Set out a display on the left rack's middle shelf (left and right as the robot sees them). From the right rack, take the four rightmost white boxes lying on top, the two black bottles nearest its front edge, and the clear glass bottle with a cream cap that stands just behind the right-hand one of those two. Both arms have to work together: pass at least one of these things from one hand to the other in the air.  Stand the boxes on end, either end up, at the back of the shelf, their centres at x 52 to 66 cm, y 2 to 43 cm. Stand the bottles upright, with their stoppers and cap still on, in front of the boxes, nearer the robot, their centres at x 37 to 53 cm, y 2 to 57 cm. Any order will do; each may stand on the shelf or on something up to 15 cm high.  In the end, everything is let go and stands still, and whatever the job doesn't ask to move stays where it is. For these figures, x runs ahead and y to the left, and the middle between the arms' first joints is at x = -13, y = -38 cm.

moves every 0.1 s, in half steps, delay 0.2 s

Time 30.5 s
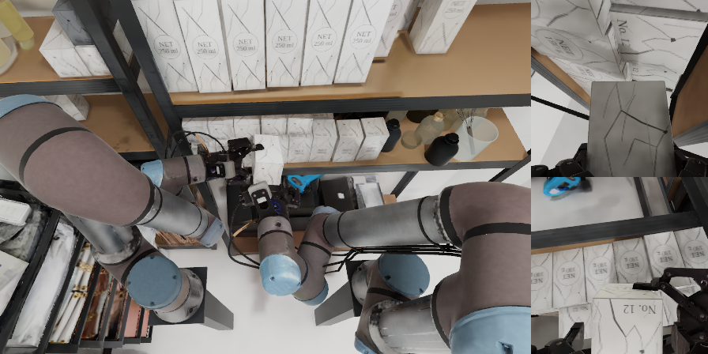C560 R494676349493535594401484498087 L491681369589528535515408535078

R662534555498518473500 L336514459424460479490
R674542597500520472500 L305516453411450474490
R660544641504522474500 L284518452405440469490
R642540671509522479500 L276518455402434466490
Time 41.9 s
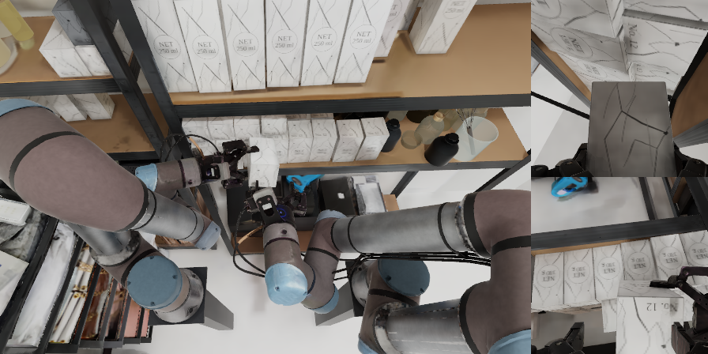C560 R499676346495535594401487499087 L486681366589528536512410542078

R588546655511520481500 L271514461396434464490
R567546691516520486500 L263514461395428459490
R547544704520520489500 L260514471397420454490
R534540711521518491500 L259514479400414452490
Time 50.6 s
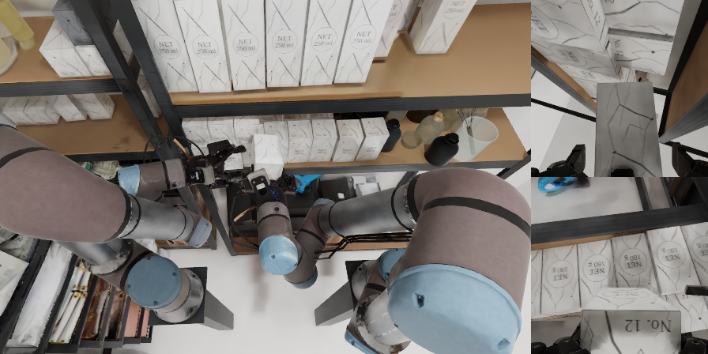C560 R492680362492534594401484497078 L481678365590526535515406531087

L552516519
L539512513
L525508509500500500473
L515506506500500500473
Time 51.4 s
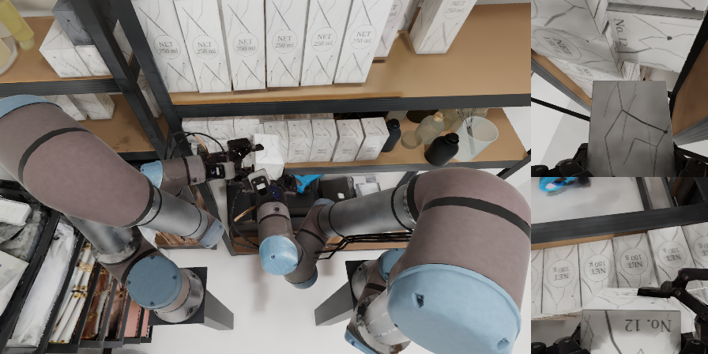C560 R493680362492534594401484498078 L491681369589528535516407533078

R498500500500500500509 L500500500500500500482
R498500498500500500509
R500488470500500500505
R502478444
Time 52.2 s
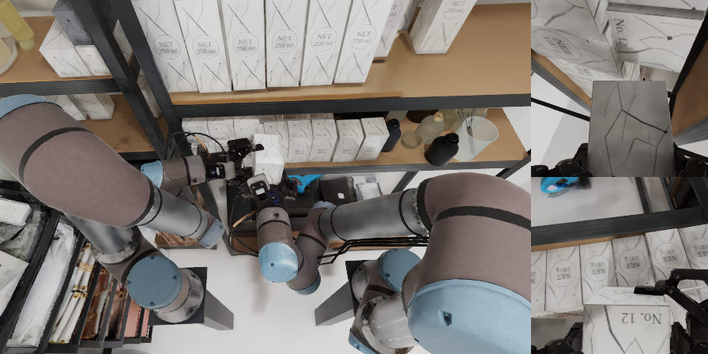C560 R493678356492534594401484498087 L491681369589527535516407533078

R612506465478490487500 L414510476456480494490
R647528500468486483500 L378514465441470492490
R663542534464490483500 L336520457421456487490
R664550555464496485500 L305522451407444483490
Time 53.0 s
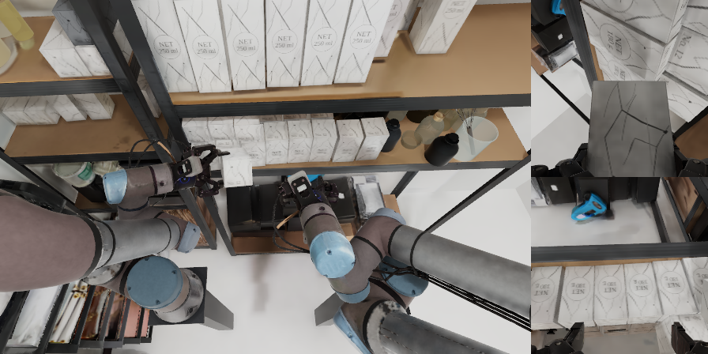C560 R519681352492553584400493495087 L465684363582539542497430571078

R627546588474514498500 L269520490420406453490
R632548595474514498500 L267516504428400450490
R652552602472514498500 L268514529443394444490
R667554606472514498500 L269512547456388441490
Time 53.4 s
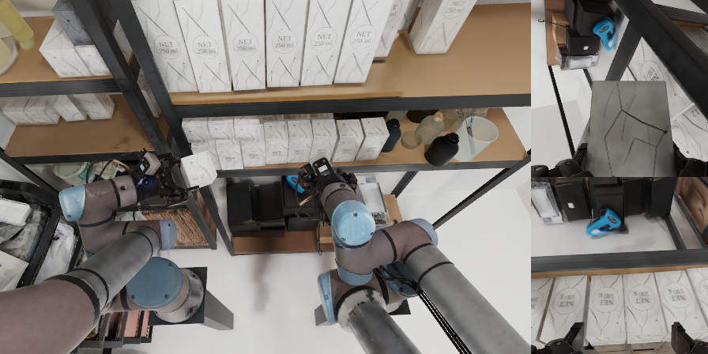C560 R534686362497563578400494501087 L437687360571545554460463584078

R690554603474512498500 L274512570471388444490
R706552599474508498500 L278512589483390447490
R721550581480506497500 L287514608492396455490
R731546566488504496500 L296518621499404462490
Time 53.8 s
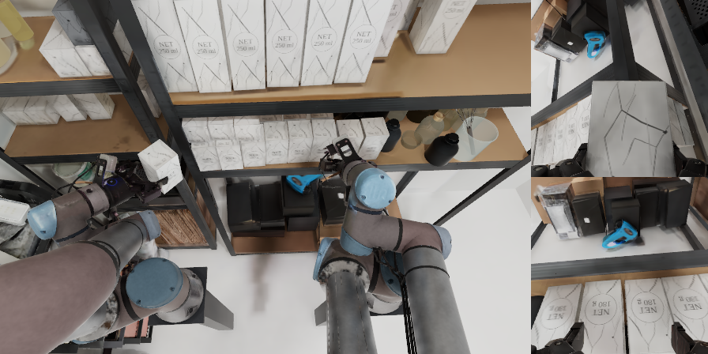C560 R553693375502572570400496507087 L410689366552544573421493561078

R738538547501508496500 L308520637506416473490
R744532531511512495500 L320522651508426483490
R746526520519518495500 L334526665511440495490
R747524512523522495500 L350528677509450505490
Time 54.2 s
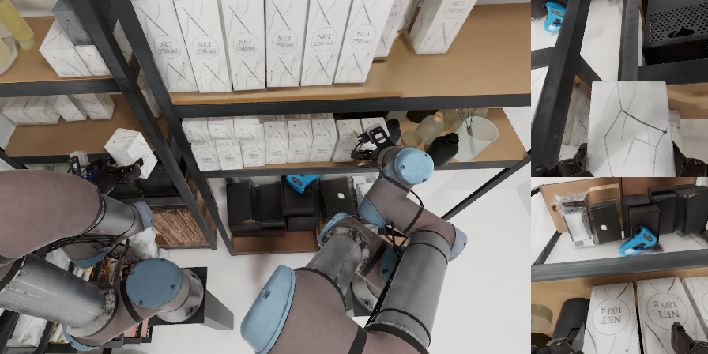C560 R580699384505576565400498510087 L385691380526540588403508525078

R746522505527524494500 L365530689508460513490
R744520501529526492500 L376532697506468517490
R723518496529526492500 L393532705506476517490
R701516495528524490500 L406532711504482517490
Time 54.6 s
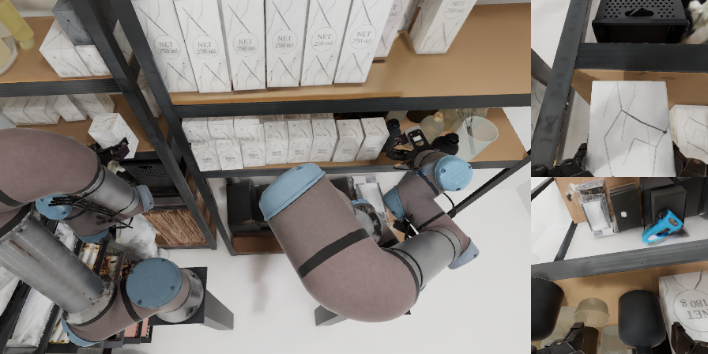C560 R609702386512570570402499518087 L366694401505536593400507503078

R658512493521520491500 L437532705503490510490
R622508495517516492500 L465530699501500506490
R583504495513510496500 L489528670
R555502497508508497500 L502524644500508500490
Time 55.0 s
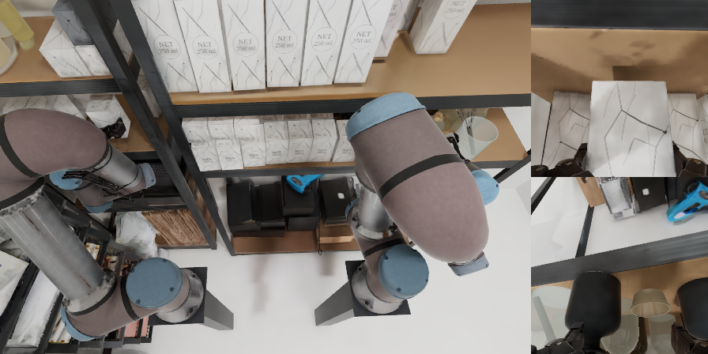C560 R633704386521561576404500527087 L355698425495535594400500495078

R533500498504504499500 L508526604500508500490
R518500498 L508528572500506498490
R510500499 L506528543
R506500499 L505526523
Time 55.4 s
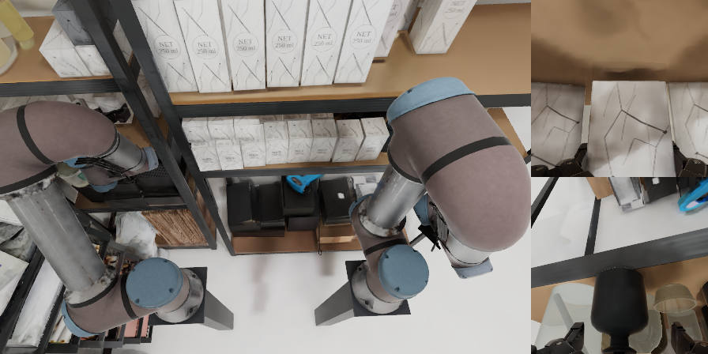C560 R641704386525558578405500531087 L354701443497534594400500497078

L502520512
L501512506
L502508502
L502504502
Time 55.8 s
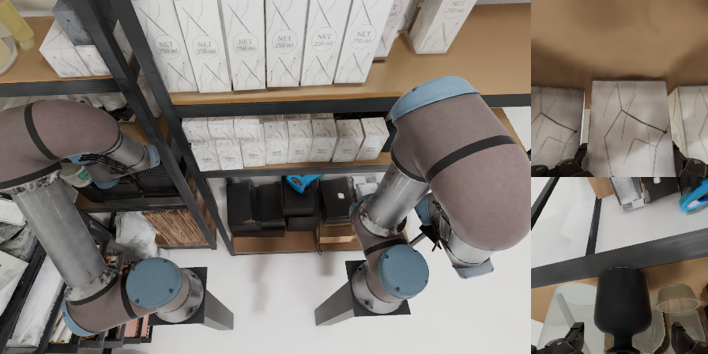C560 R642705386525558578405500531087 L354704447498534594400500498078

hold
hold
hold
hold
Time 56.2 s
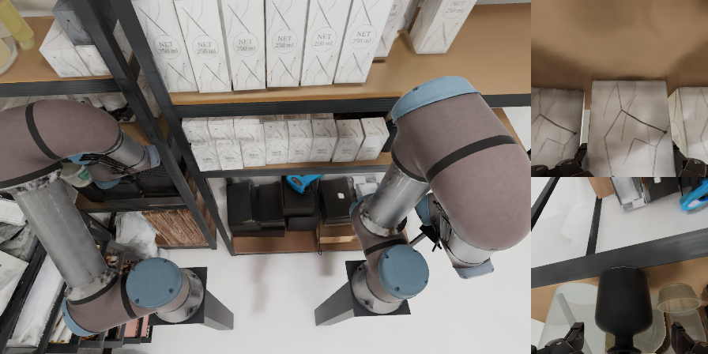C560 R642704386525558578405500531087 L354704448498534594400500498078

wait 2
R504510517500504500500 L500502498498500500514
R510520532500508500500 L500502498498500500509
R514528542500512500500 L501502496498500500509
R516532549502514500500 L501502496498500500509
R513526540502512500500 L500490468500500500506
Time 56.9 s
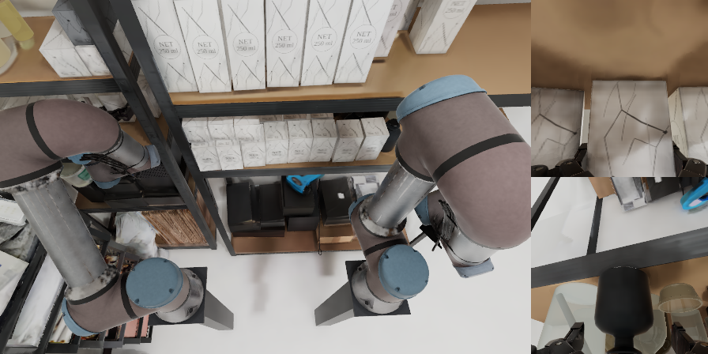C560 R643705387526558577405500532087 L354704448498534594400500498080

R510520532502508500500 L502478442
R513526536 L512470395500504500500
R518534547 L524464358502506500500
R521540551 L547470321500512500500
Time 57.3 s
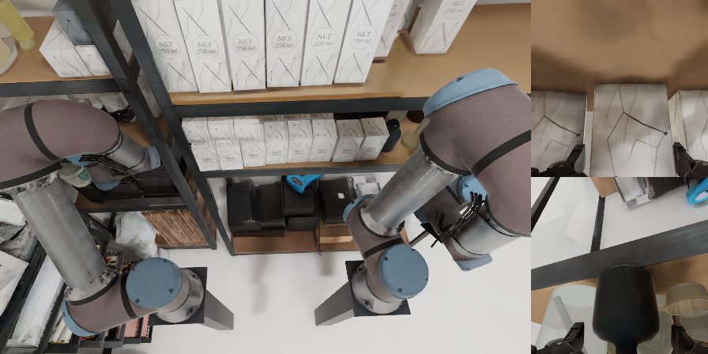C560 R644708392530557576407500537087 L355704445499535594400501499087

R521542553 L568476295502516502500
R516534545 L598480289502526500500
R511526534 L622482291504534501500
R507518521500500500473 L646480304504544501500
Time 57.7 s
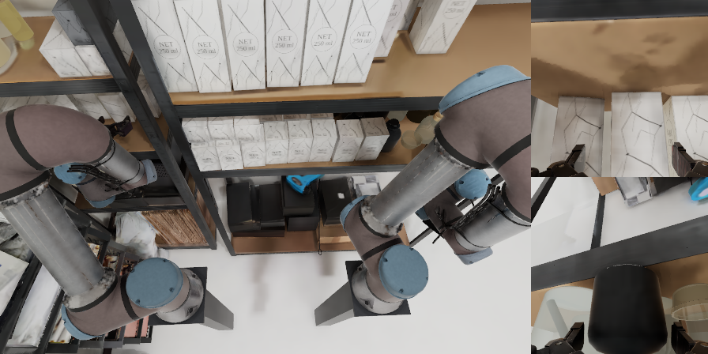C560 R647713398531557576407500537087 L360701426503534594400501503087

R504510513500500500472 L664480317506554499500
R503506506500500500473 L683478331506562499500
L693478341506566497500
R500502500500500500477 L702480352503568496500
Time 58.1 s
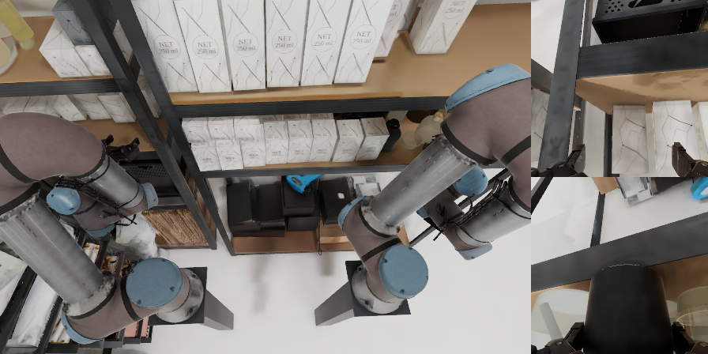C560 R648715401531557576407500537085 L376699402519533592402500520087

R500502500500500500477 L709482361501570494500
R494482485500500500477 L715484372495570493500
R488464470500498500490 L721488379491570493500
R469462433500492500490 L725488392487568494500
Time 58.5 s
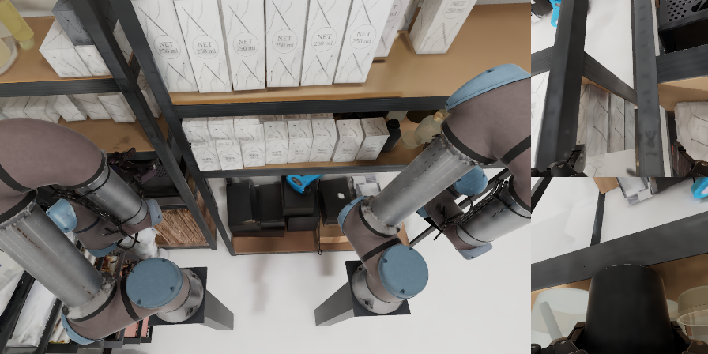C560 R648715401531557576407500537083 L400697385544531584411501546087

R453464399500486500490 L728490400482568496500
R422472394500474500490 L733490421484566500500
R395480399500462500490 L737488436487566504500
R377486427500456500490 L740486454493564507500
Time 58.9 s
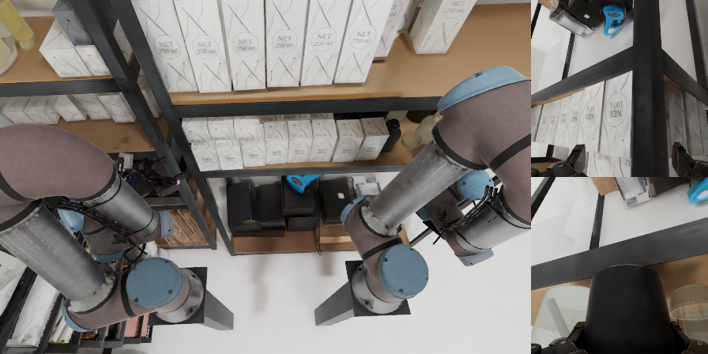C560 R645711394528557577406500534083 L427695372567534566428506570087

R365490453502450500490 L743484467497562508500
R358494474502448500490 L743482477501562508500
R352496490502446500490 L744480485503562508500
R341498494502440500490 L742480491507560509500
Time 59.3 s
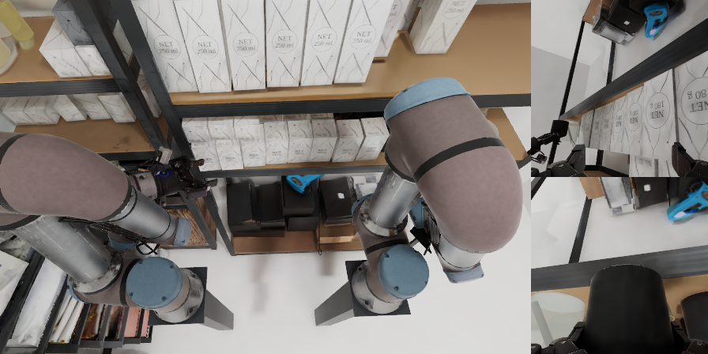C560 R632709384515558580402500518083 L456694366581538544449508586087

R333500497502436500490 L739478494509558509500
R311502492502426500490 L718480498509554509500
R294502488502416500490 L698482501509548507500
R275506479502406500490 L655486501507538507500
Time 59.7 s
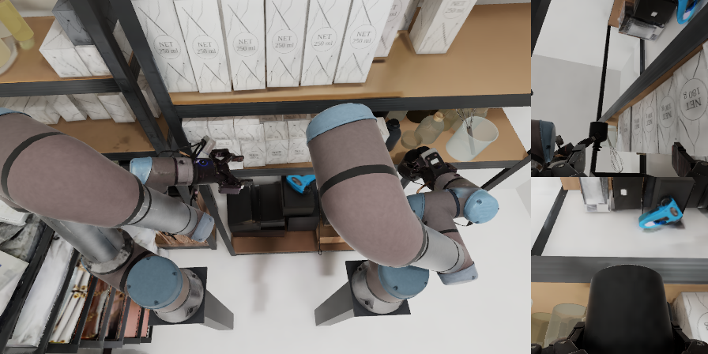C560 R614709383495558581400500493083 L485692366589540524472505596087

R260508469502398500490 L619490502505528505500
R253510460502396500490 L581492501504520503500
R250510454502394500490 L552494501504512503500
R253508450502400500490 L530496500502508500500
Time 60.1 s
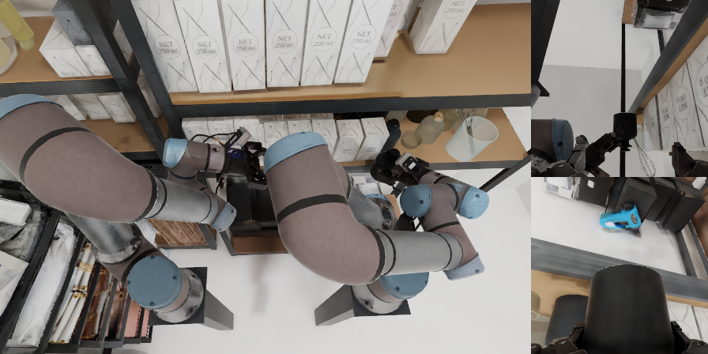C560 R588710381465558574409500458083 L505690366590542509489501599087

R253506446500404500490 L516498500
R259502447500412500490 L506500499
R265500446500418500490
R291498451500430500490
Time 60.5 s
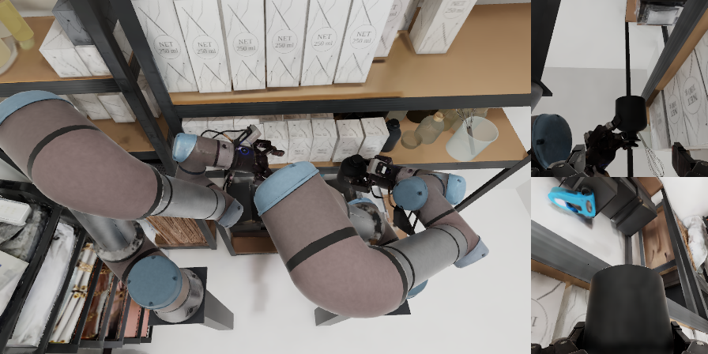C560 R558711376438557554435500424083 L510689366590542506493500600087

R312496456500442500490
R353496466500456500490
R387496472500468500490
R422496481500478500490
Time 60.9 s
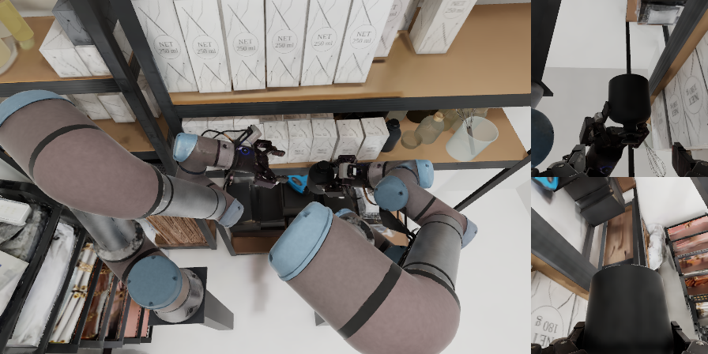C560 R532711370425558532461500408083 L510689366591542506494500600087

R449496489500486500490
R471498494500492500490
R484498498
R492498499
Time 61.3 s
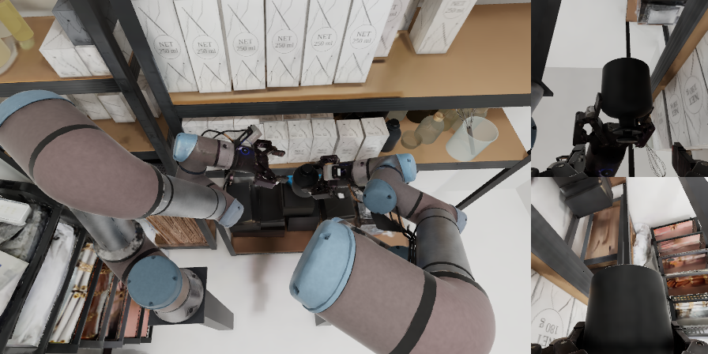C560 R521711368422558524471500404083 L510689366591542506494500600087

R496498499
hold
hold
hold
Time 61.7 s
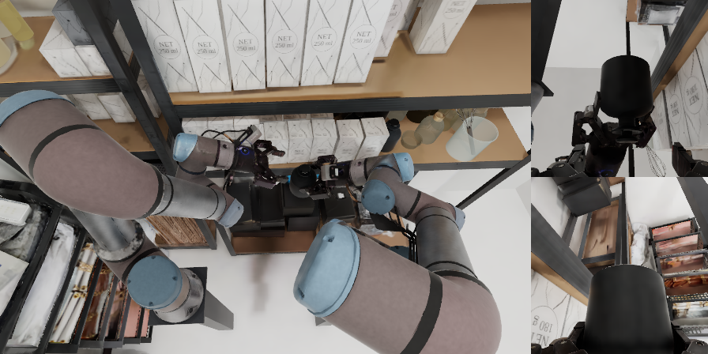C560 R520711367422558523472500404083 L510689366591542506494500600087

hold
L524512503500500500477
L548526505500500500477
L568538505500500500477
L582544505
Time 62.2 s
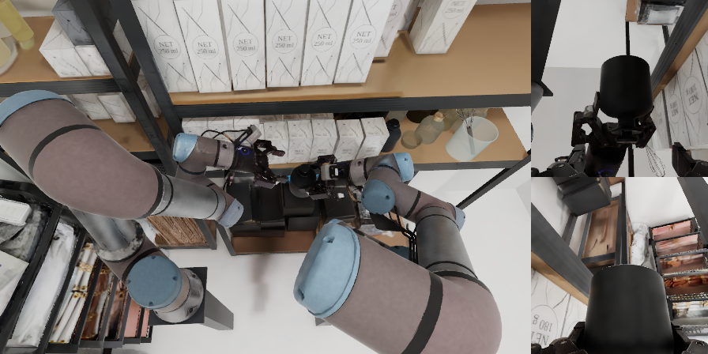C560 R520710367422558523472500404082 L510690366591542506493500600087

L580542505500500500490
L576538504
L558528502
L544520502
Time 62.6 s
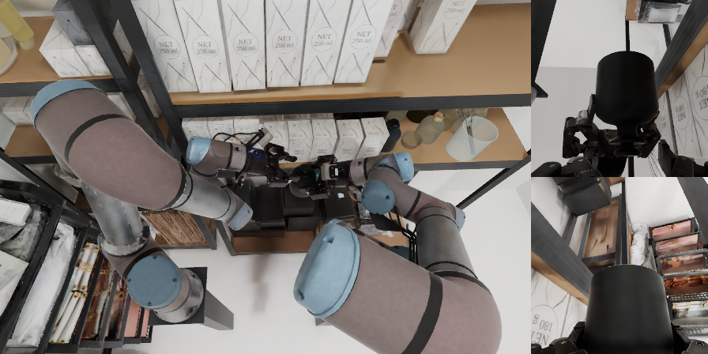C560 R520710367422558523472500404082 L519694367591542506493500600064

L528514500500500500461
L518508500500500500461
L510504499500500500461
L504502499
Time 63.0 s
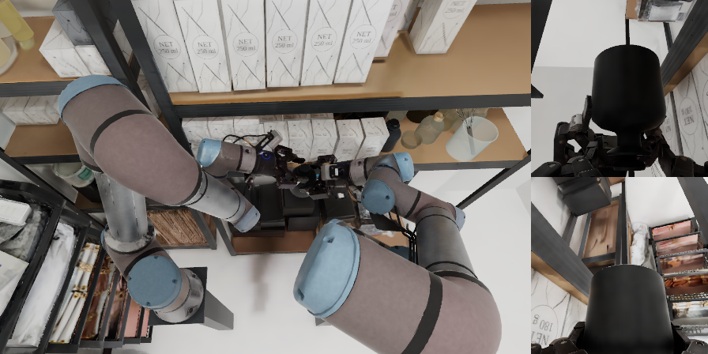C560 R520710367422558523472500404082 L524697367591542506493500600064

R500502500500500500514 L502502498500500500475
R500500500500500502505 L502502498500500500479
R500500500500500502505 L502502498500502500479
R500500500500500502505 L502500498500502500479
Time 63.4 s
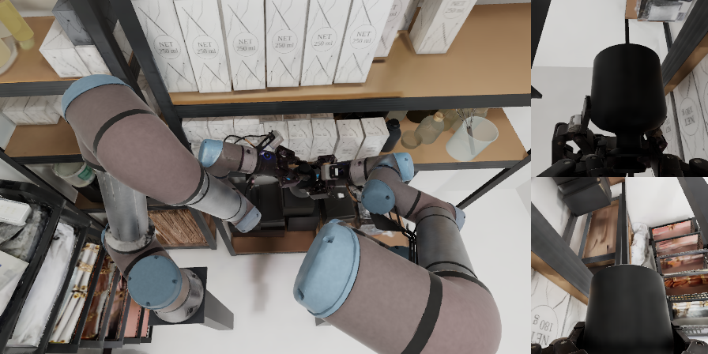C560 R520710367422558523472500404082 L525697367590542506493500600046

R521484493
R544468488
R579454485498506498500
R607444484498512498500
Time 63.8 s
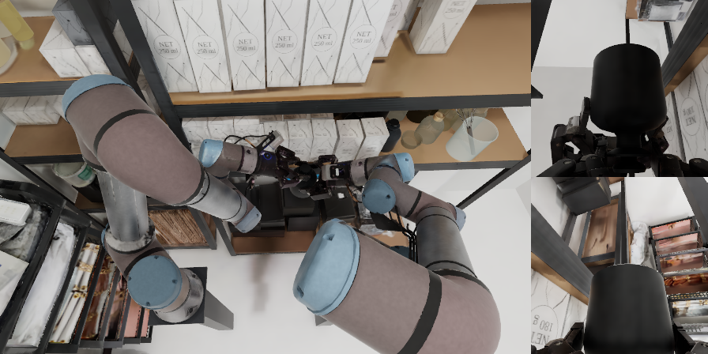C560 R520710367421557523472500404087 L525697367591542506493500600046

R631460500494532497500 L471498502500496500490
R649480516490550497500 L443498502500490500490
R675496534486570496500 L391494501500484500490
R697508547484586496500 L348488501500476500490
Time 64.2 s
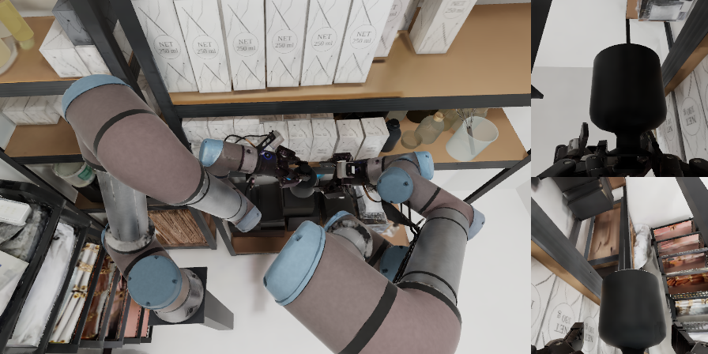C560 R532705366423558527467499406087 L524697367590542506493500600046

R712514557484588498500 L308486502500470500490
R719516564484586498500 L282484502500466500490
R718514576490564499500 L268482502500462500490
R714510588494546499500 L260482499500460500490
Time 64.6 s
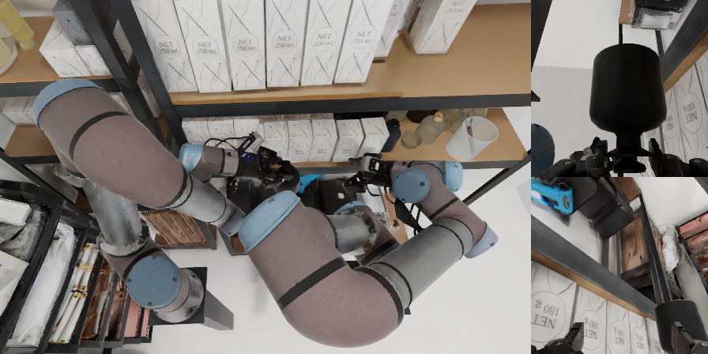C560 R554705372436561546439495421087 L508696368590542514485500599046

R706504603500520500500 L260484499500458500490
R700500616504498501500 L258484497500456500490
R688498627510478499500 L260484497500454500490
R677498633512462500500 L260484497500450500490
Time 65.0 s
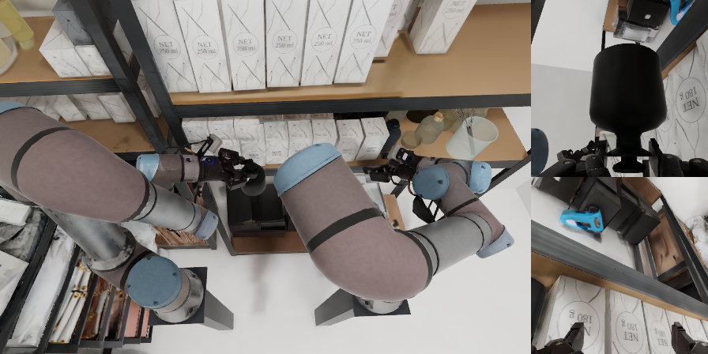C560 R580706382447563557423493436087 L480694369586542528469500595046

R652498626514454500500 L260484495500444500490
R630498615514450500500 L258484495500438500490
R596500592512458502500 L258484497500424500490
R569500570510464501500 L258484497500412500490
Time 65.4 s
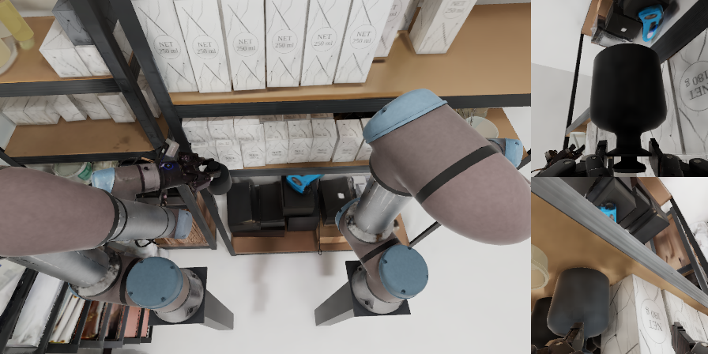C560 R601704397440560553432496427087 L451692369579543545450500587046

R544500546508476501500 L258486509500404500490
R528500530504482501500 L257488519500398500490
R516500518502490500500 L257490535502400500490
R507500511502494500500 L258490545502400500490
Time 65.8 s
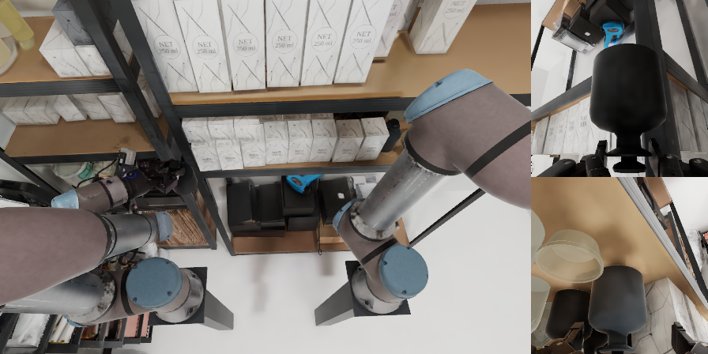C560 R611704406432558545444499417087 L422691370559543568424500565046

R503500506 L258492556502404500490
L259492564502406500490
L262494570502408500490
L265496577502410500490
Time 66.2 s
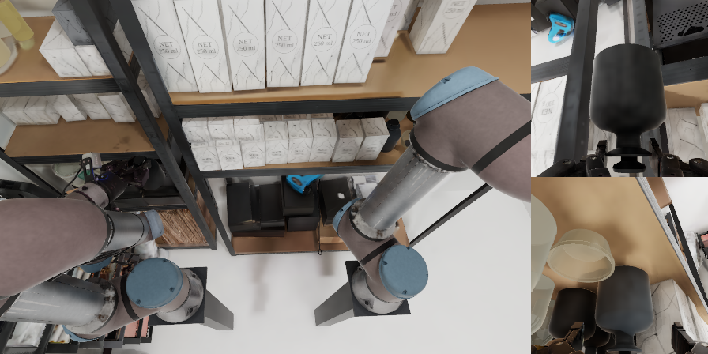C560 R613704407431557544447500415087 L394690375527543586404500530046

L270498588502414500490
L275498594502418500490
L283500609502422500490
L292502621502426500490
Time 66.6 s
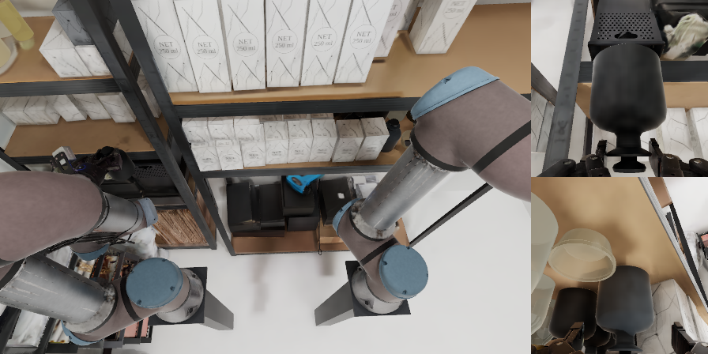C560 R613704408430557544447500415087 L366690385493543590400500493046

L306506637502434500490
L318510651500440500490
L339512656500450500490
L355512656500458500490
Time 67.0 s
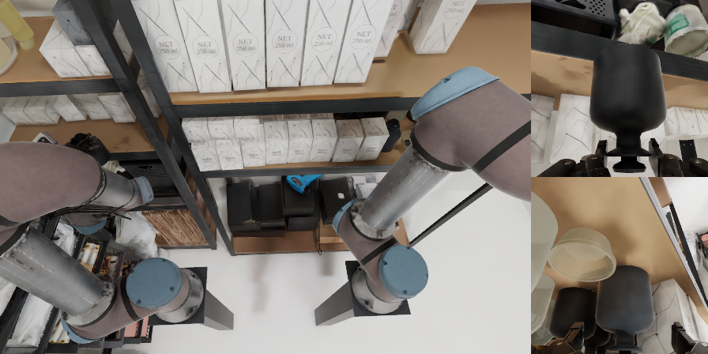C560 R613704408430557544447500415087 L340690399466542584407500463046

L382514637500466500490
L403514616500472500490
L432518586500480500490
L454522558500486500490
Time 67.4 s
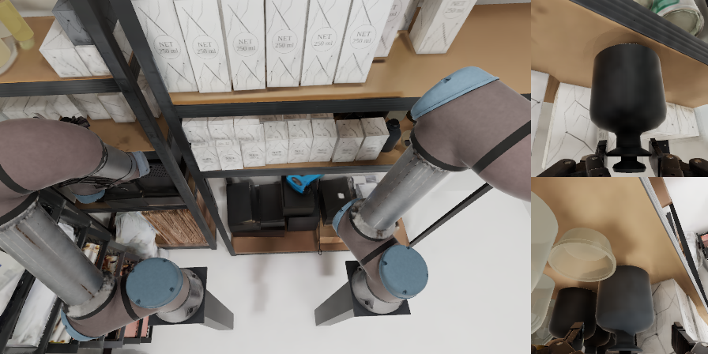C560 R613704408430557544447500415087 L322692417451543576416500446046

L473524535502492500490
L485524520
L493518509
L497510506
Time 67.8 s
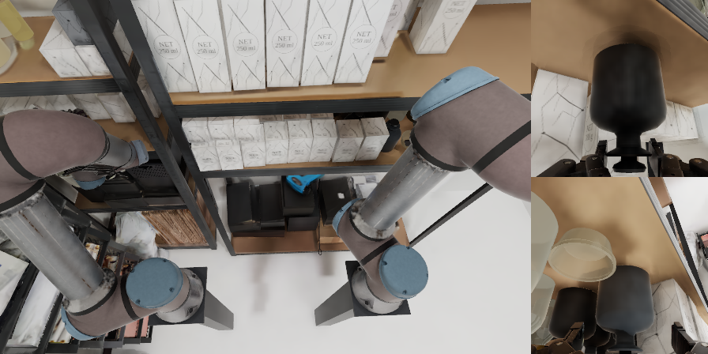C560 R613704408430557544447500415087 L315694425446543573420499441046

L500504502
hold
hold
hold
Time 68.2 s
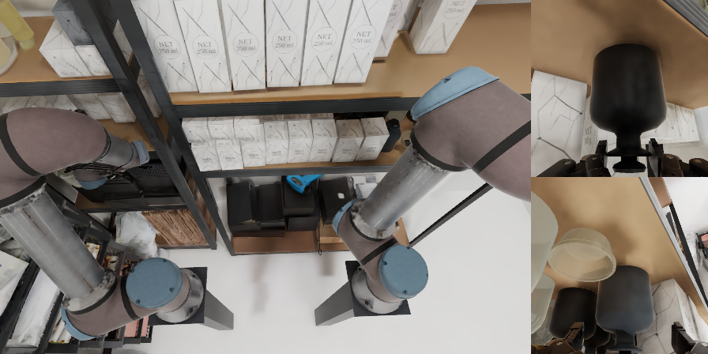C560 R613704408430557544447500415087 L315696426446542573420500440046

R485512508 L502502500500500500526
R471524518 L502502498498500500526
R454538528 L502502498498500500526
R441550536 L502502498498500500526
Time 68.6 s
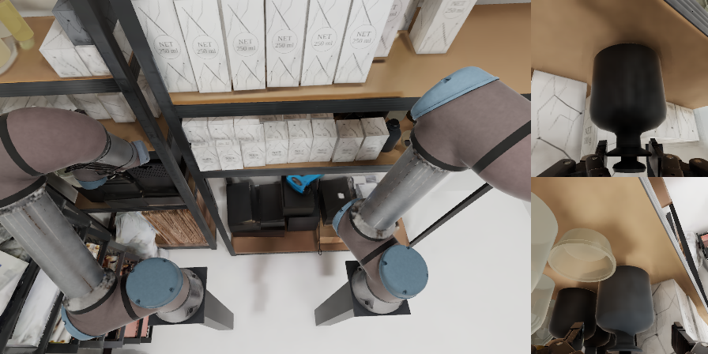C560 R612705408431557544447500415087 L315696426446542573420500440046

R438552538 L517488476500500500519
R438550538 L534472456
R445544533 L568472429503506505516
R452538530 L599474409507510511516
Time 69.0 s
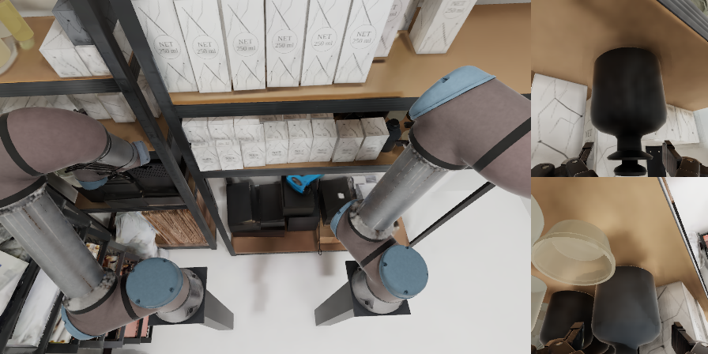C560 R607710412431557544447500415087 L315696425446543572420499440072

R463530523 L639500398509520519516
R474522517 L668522392515528526515
R482514512500500500472 L693526391515542522500
R489508507500500500472 L707524389514552516500
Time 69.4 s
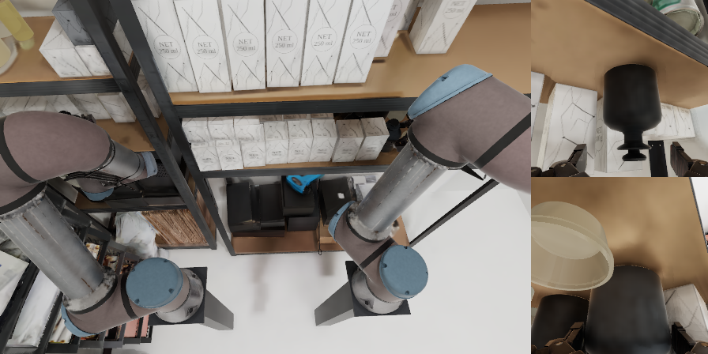C560 R601714415431557544447500415087 L326694416447539575418498443086

R494504503500500500472 L715512390511564506500
R496502501 L721500391508572497500
R498502500498500500477 L725490394506580489500
R498502500498500500477 L727484394502584484500
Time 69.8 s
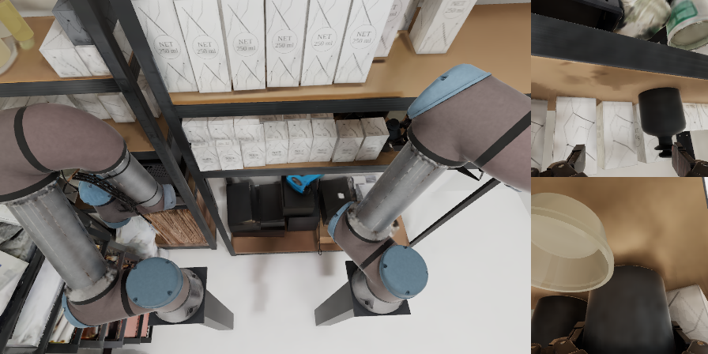C560 R600715416431557544447500415083 L350697403461531586408494461087

R504482488498498500477 L728478396498588482500
R509462477 L729478394494590483500
R525452437500494500490 L730478396492594485500
R542444403502492500490 L730480396489596488500
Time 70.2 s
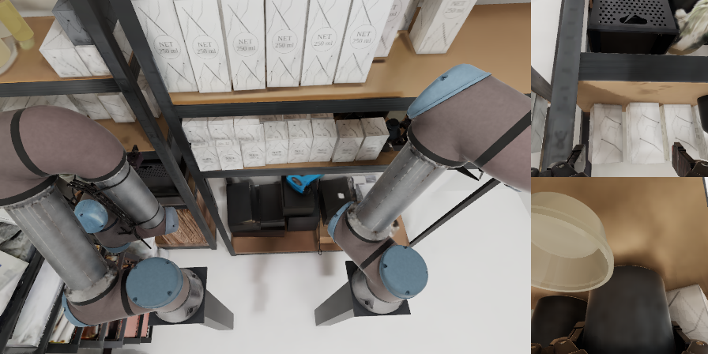C560 R599715416431557543447500415083 L377696391494532595400500494087

R544444371502490500490 L732482399491602493500
R541446350502490500490 L732484401490606497500
R495458342500492500490 L736486411494608501500
R449472342 L737486420495608503500
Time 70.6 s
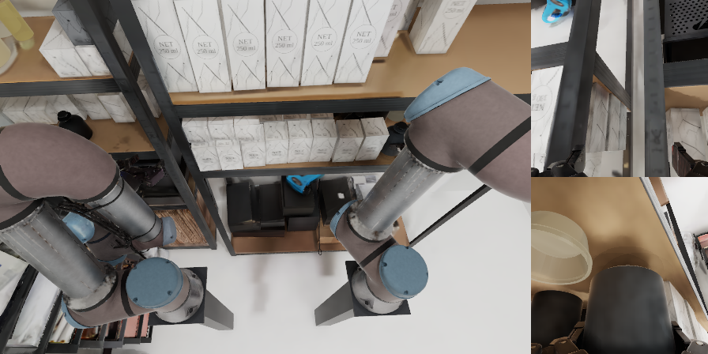C560 R603709406429558541449500414082 L405695379533536588406505533087

R391492352 L741486438499598506500
R347508364500500500490 L743486451501590506500
R316520384 L743484465503582506500
R300528400 L744484475503576506500
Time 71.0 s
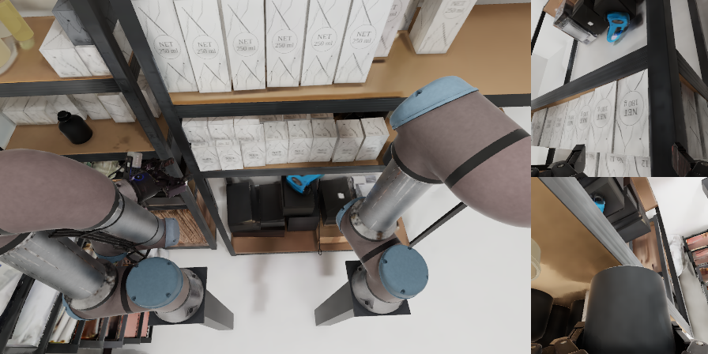C560 R599705387428558539451500413082 L434693370566538564429506570087

R289528419502496500490 L745486481503570506500
R283526432502492500490 L746486485503566506500
R277522447500486500490 L744486489503562505500
R274518457500480500490 L741486493503560505500
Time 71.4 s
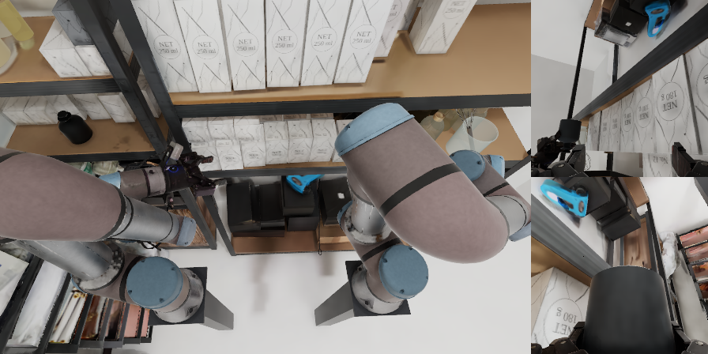C560 R576708375428558539452500413082 L463692367582540540455504589087

R276514467500476500490 L719486494503554505500
R278510473500472500490 L698488497504548503500
R299504480500472500490 L656490497504536503500
R318500485500474500490 L621492498504528503500
